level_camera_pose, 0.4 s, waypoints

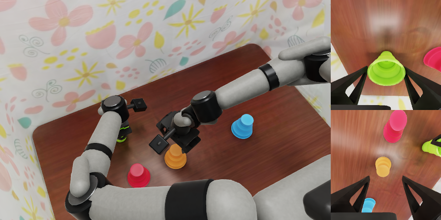R 30 834 367, -14 99 -9, -71 -4 70, 80. L -167 898 450, -1 100 1, 44 1 -90, 85. Camera 969, 0 87 50, 100 0 0
R508708342486599491429496570080 L458724362499600501544501410085

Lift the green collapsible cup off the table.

R510704348463590475435494576081 L459721362508600504544500410067
